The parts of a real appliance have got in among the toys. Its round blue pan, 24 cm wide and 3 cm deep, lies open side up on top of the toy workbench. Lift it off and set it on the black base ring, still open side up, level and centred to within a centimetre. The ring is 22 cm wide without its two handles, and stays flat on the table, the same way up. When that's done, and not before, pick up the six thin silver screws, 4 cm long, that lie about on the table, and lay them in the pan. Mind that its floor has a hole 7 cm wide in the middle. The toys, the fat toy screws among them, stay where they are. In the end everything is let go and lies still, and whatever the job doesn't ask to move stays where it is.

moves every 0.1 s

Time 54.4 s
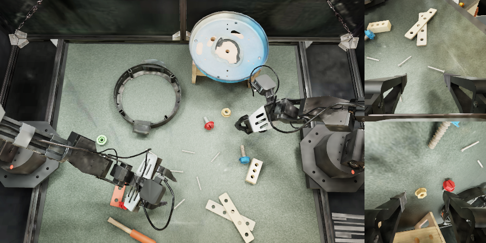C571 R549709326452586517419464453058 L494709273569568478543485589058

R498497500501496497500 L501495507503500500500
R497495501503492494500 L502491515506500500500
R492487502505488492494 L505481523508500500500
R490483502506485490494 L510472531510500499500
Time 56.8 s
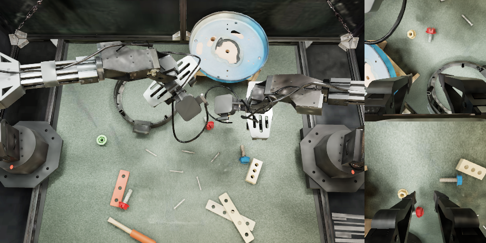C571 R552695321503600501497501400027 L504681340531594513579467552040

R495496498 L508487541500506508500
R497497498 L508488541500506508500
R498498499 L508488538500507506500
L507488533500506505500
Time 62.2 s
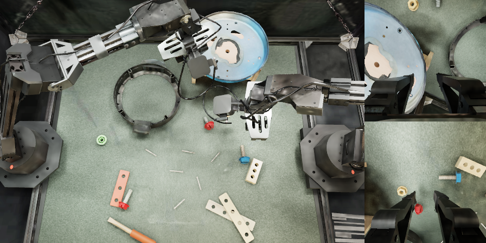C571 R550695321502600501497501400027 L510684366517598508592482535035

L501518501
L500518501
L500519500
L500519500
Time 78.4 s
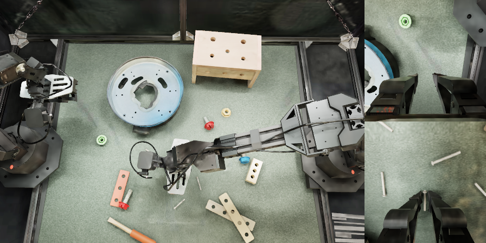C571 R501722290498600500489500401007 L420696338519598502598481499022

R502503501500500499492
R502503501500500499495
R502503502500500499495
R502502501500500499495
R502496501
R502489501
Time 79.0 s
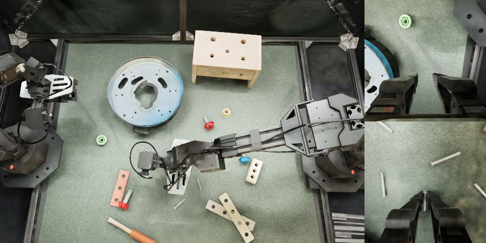C571 R501722290500600500489500401005 L420696338519598502598481499022

R500477500
R497464500
R493452499500500503495
R490447499500500505495
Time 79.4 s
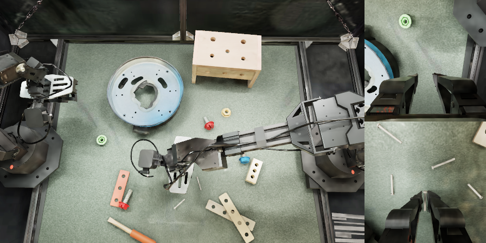C571 R503714290503600501489501401005 L420696338519598502598481499022

R491449499500500505495
R491452498499500504495
R492466499499500504495
R492476499499500504495
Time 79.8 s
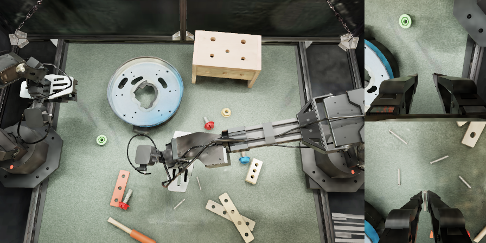C571 R503705290503600501489501401005 L420696338519598502598481499022

R492483500500500504495
R492485499500500504495
R492486499500500504495
R492486499500500504495
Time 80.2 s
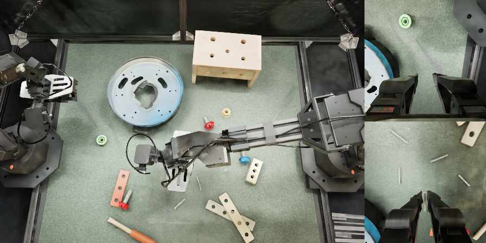C571 R502703290502600501489501401005 L420696338519598502598481499022

R494489499500500504495
R497493499
R498497499
hold
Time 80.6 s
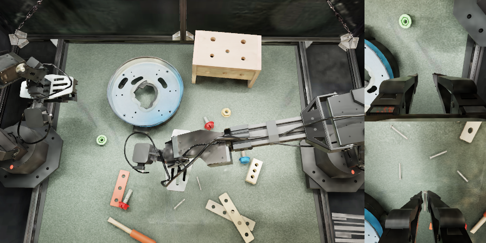C571 R501701290499600501489501401005 L420696338519598502598481499022

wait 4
R497500509500495499495
R493499519500489499495
R490501532500487499495
R489505542500487498495
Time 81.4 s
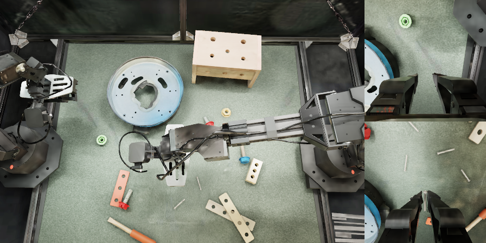C571 R498698295498600501504501400005 L420696338519598502598481499022

R488506545500487497495
R489506544500487497495
R489506542500487497495
R489506542500487497495
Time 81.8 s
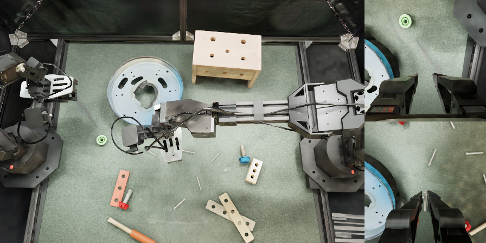C571 R493698309499600501522501403005 L420696338519598502598481499022

R489506543500487497495
R489506544500487497495
R489506543500487497495
R489506543500487498495
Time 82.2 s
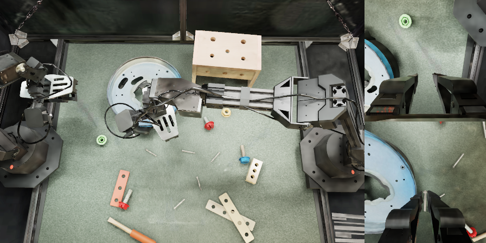C571 R488698323500600501540501408005 L420696338519598502598481499022

R491515540499486498495
R492522537499486497495
R496528526499490497495
R499529516499494498495
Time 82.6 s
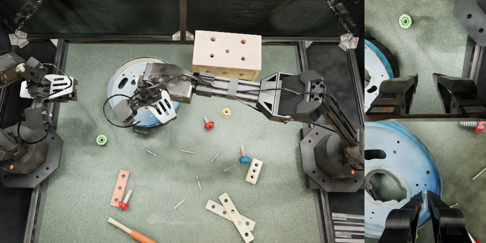C571 R485703333501600501554501416005 L420696338519598502598481499022

R500525508500497499495
R503522504
R505519503499499497495
R507518503499500496495
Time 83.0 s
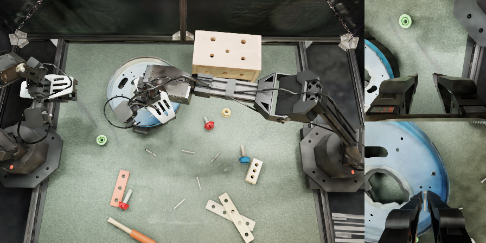C571 R484706334499600502555502417005 L420696338519598502598481499022

R506515502499500497514
R506513502499500497500
R507512502499500497508
R507511502499500496500
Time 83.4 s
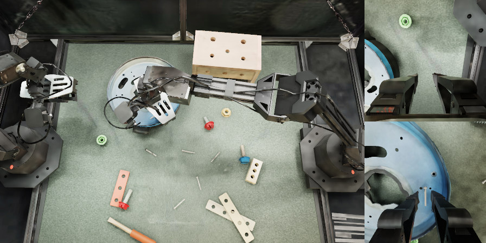C571 R484707334499600502555502417017 L420696338519598502598481499022

R507501501499500497500
R507491500498500497500
R509481495499505498500
R510472489499511500500
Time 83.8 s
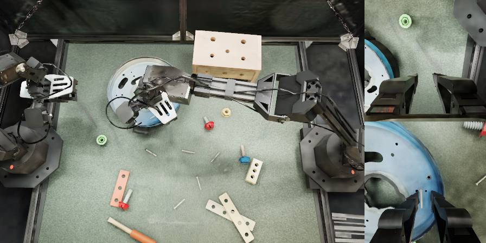C571 R486705333503600501552499415016 L420696338519598502598481499022

R513473480500515501500
R518482471500516500500
R520493466500516500500
R521500466500517500500
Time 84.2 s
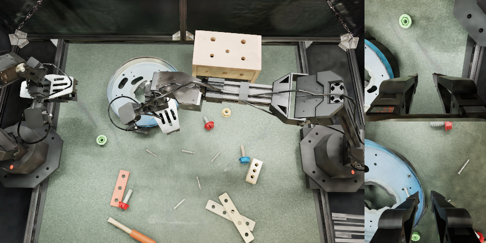C571 R492700324502600501533500405016 L420696338519598502598481499022

R521508469500517500505
R520513471499517500505
R518520474499517500505
R516522477500516500500
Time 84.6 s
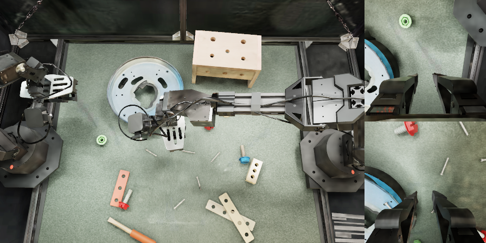C571 R497705315502600501511501401022 L420696338519598502598481499022

R512517485500511500500
R510515488500509499500
R509514490500509499500
R509514490500508500500
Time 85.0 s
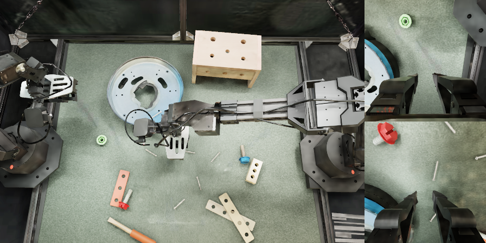C571 R500711311502600501498501400022 L420696338519598502598481499022

R508513490500507500500
R507508494500505500500
R506506495500505499500
R506506496500506499500
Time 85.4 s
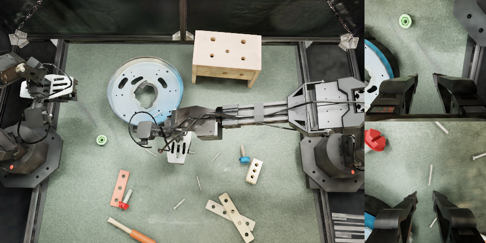C571 R501713309502600500490501401022 L420696338519598502598481499022

R506507495500506499500
R506508494500506499500
R506508495500506499500
R506506496500505499500
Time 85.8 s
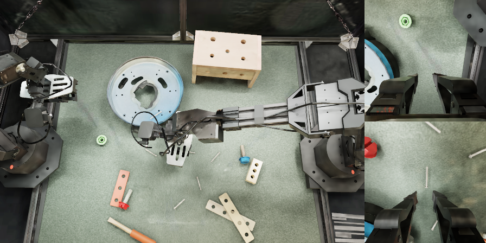C571 R502715307502600500482501402022 L420696338519598502598481499022

R505504498
R505502498
R504502498
R504501499
R503501499
R503501499
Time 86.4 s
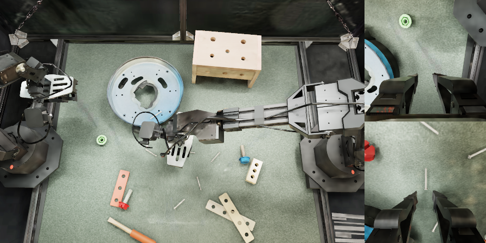C571 R503716307502600500481501402022 L420696338519598502598481499022

R503501499
R503500499
hold
hold
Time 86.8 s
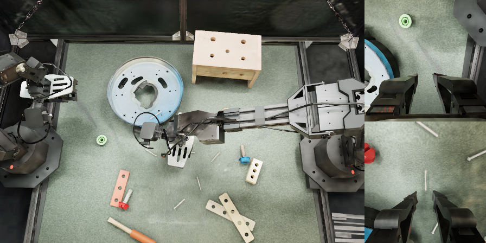C571 R503716307502600500481501402022 L420696338519598502598481499022

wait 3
R502508499
R503516500500499500500
R502518499
R502519500
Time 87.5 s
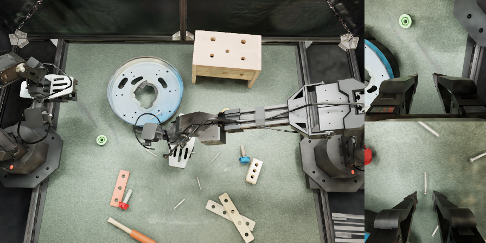C571 R503718307501600500481501402022 L420696338519598502598481499022

R502518499
R503517500
R503513500500499498487
R502510500500499498487
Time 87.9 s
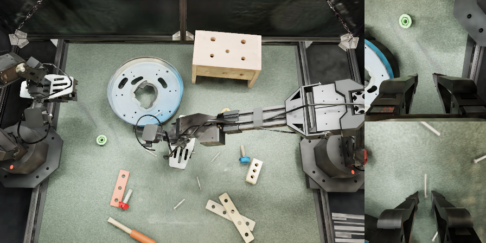C571 R504721307501600500481501402014 L420696338519598502598481499022

R502509500500499499492
R502509500
R502508500
R502506500
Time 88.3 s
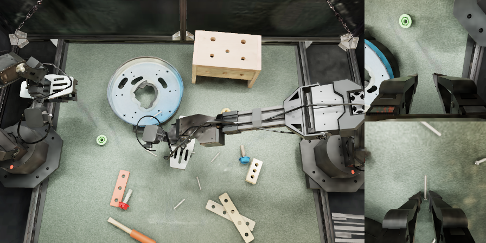C571 R504722307501600500481501402009 L420696338519598502598481499022

R501503500
R501502500500500499490
R501502500500500499490
R501502502
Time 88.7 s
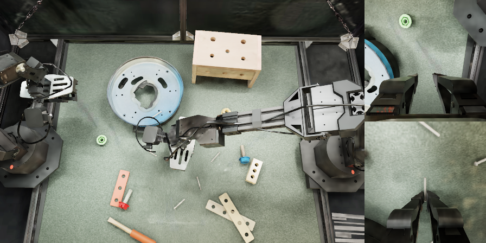C571 R504722306501600500482501402003 L420696338519598502598481499022

R500502502
R500502502
R500495502
R500489502
R500477502
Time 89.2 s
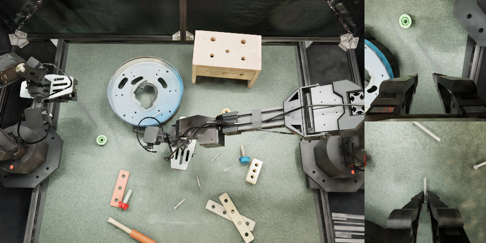C571 R506722306505600500482501402003 L420696338519598502598481499022

R497464502
R493452502500501504498
R491448501500501504498
R492451501500501504498
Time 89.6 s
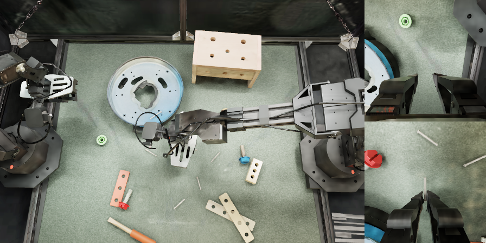C571 R506711306506600501482502402003 L420696338519598502598481499022

R493453501500501504498
R494466501500501504498
R494477500500501504498
R494485499500500504498
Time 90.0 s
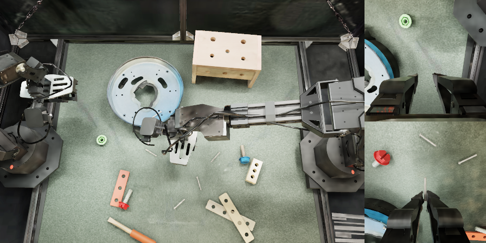C571 R506704307506600501482502402003 L420696338519598502598481499022

R493485500500500504498
R494487500500501504498
R493486500500501504498
R495490500
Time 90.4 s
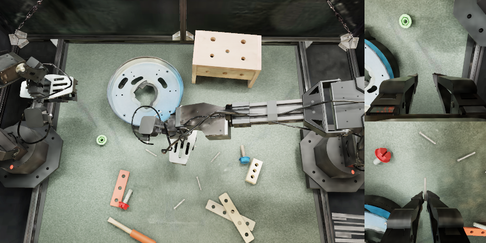C571 R505702307503600501482502402003 L420696338519598502598481499022

R497494500
R499497500
hold
hold
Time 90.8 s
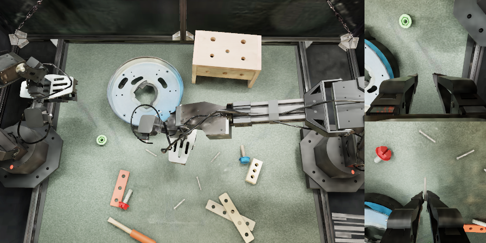C571 R504701307502600501481502402003 L420696338519598502598481499022

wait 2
R497500507500507500498 L507502492498492499500
R495500513500515500498 L515503485497484498500
R494501521499520500498 L522506475496481498500
R493504525499522499498 L525508469496482498500
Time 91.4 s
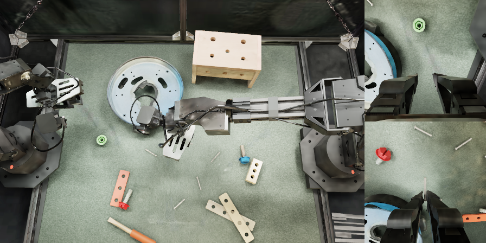C571 R502699310500600501465501406003 L426697333521598502596479521022

R494506527500522498498 L526509467497482498500
R494506527500522498498 L526509467497481498500
R493506526500522498498 L526509468497481499500
R494507526499522498498 L526509469497481498500
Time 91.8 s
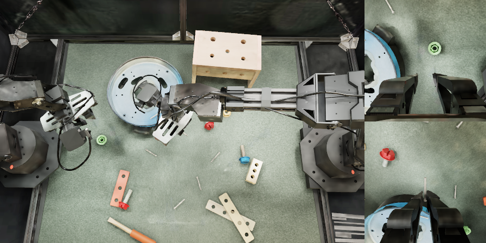C571 R499698318501600500440501420003 L435700322522597504586479547022

R494507526499522498498 L526508469497481498500
R494506526500522498498 L529506470497481497500
R493506526500521498498 L531504470497481497500
R494506527500521498498 L532504470498481496500
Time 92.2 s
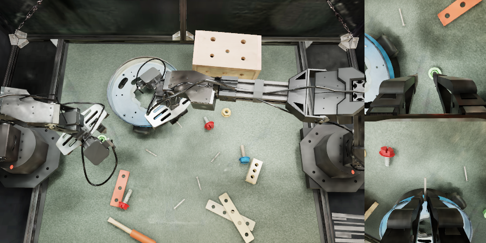C571 R497698325501600500421501438003 L444703311522597505569481570022

R494506527500521498498 L532503470498481496500
R494507527500522498498 L532503470498481496500
R494506527500522499498 L532502470498482496500
R494506527500522499498 L532502470498481495500
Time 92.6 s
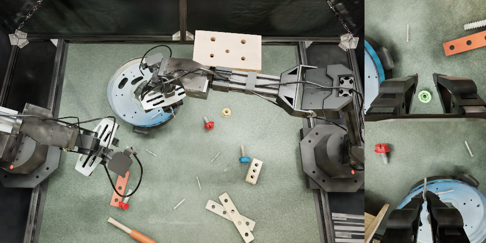C571 R494698333501600500408501462003 L454705301522597508546482587022

R495508527499522499498 L532502469497481495500
R495511526499522498498 L533502468497481495500
R497517521500522498498 L532502468497481495500
R498522517500522498498 L533501468497481495500
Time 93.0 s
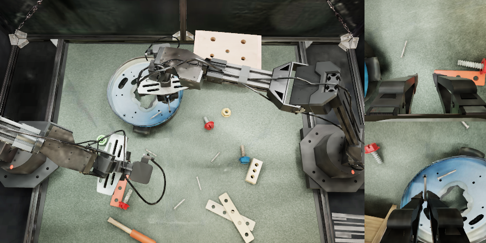C571 R492700340501600499401501489003 L464708291523597511520484597022

R500527510500515498498 L532501467497481496500
R501527507500510499498 L532501468497481496500
R503524505500505499498 L531500468497481495500
R505523505500503498498 L531500467497481495500
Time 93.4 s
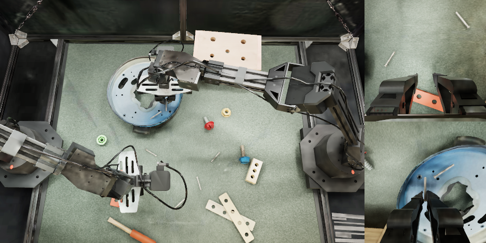C571 R490705341499600500400499500003 L474711280521597513492488599022

R507520505499501497498 L531499467497481495500
R507519505499501496498 L531499467497481495500
R507516504500501496514 L531498468497481495500
R507514503500501497506 L531498467497481495500
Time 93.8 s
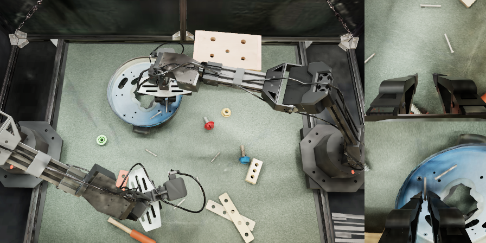C571 R490707341500600499400500501008 L483713270520597516465492593022

R506510503500500498510 L531497467497480495500
R507509503499500497506 L531497466496480495500
R507497502500500497505 L527496470496480495500
R508487502 L523494474496481495500
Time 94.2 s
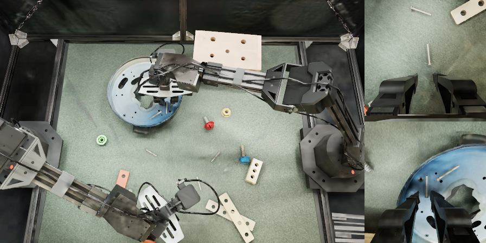C571 R491708341501600499400501501015 L492716261518597518440496580022

R512478496500505498500 L514491482498488496500
R517470490500509500500 L508489489499496497500
R525477482500512500500 L505488493499500497500
R530489474500512499500 L504488495499501497500
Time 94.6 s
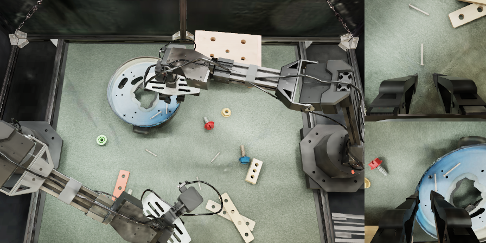C571 R497699337501600499401501513015 L494717258517597518434497575022

R532499470500511499500 L504488495499501496500
R533502470500511499500 L504489496499501497500
R534505471500512499500 L503489496499502497500
R535506471500512498500 L503490497499501497500
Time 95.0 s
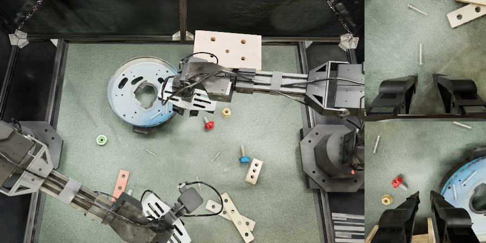C571 R507698327500600499404500529015 L495716258518597518434498576022

R535510471500512498506 L503491498
R535514471500511498506 L501494499
R534520473500512498500 L500497500
R533525474500512497500
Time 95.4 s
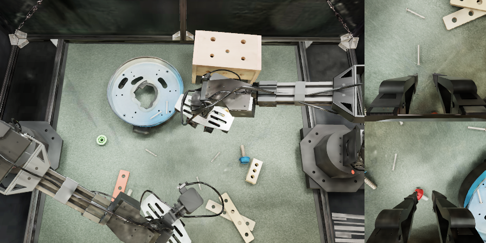C571 R517700317499600499411499545021 L495714257520596517435500576022

R532529476500512497500
R530531478500510497500
R522524485500506497500
R520522488500505497500
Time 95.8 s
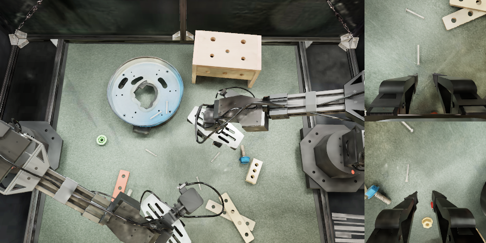C571 R523707310498600499417499556021 L495713257520596517435500576022

R521521489500506497500
R521521489501506497500
R519520489500504496500
R515516493500502496500
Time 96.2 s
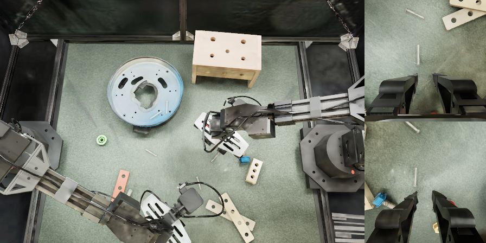C571 R527711307498600499421499562021 L495713257520596517435500576022

R514515495500503496505
R515515495500504496505
R515515494500503496500
R515514495501503496500
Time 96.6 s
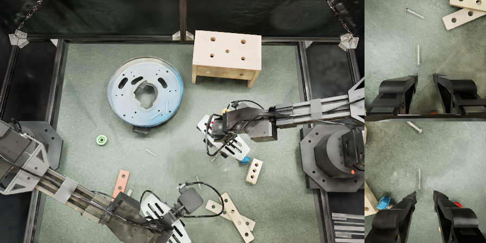C571 R529713305498600499425499566025 L495713257520596517435500576022

R515514495501503496500
R514514495500503497500
R512512497500502497500
R511510499500500496500
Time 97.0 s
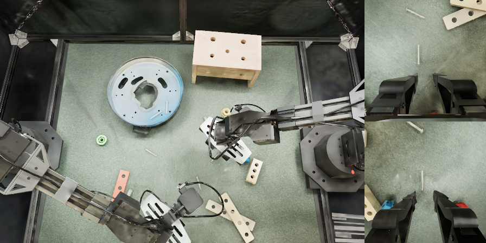C571 R530714304497600499427499569025 L495714257520596517435500576022

R510509499500499496500
R510509499500499496500
R510509499500499496500
R511509499500499496500
R509508499500499497500
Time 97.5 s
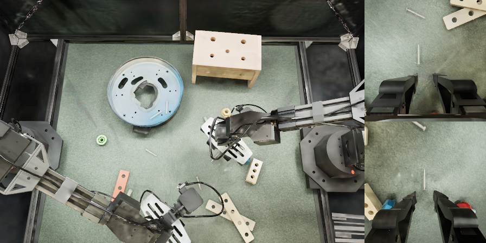C571 R531715304499600499427500569025 L495714257520596517435500576022

R506506499
R503504499
R501503500
hold
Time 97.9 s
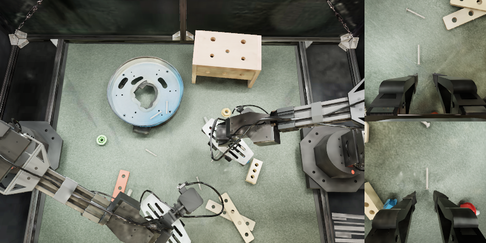C571 R532716304501600499427501568025 L495714257520596517435500576022

hold
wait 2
L503504510
L504510520501500501500
L505517522
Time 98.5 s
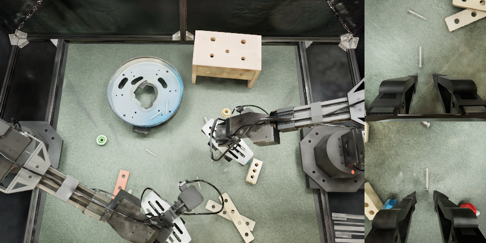C571 R532716304501600499427501568025 L496715260520596517435500576022

L506521520
R501507501501501499500 L503522512
R501515502 L499520505
R501517501 L498518503
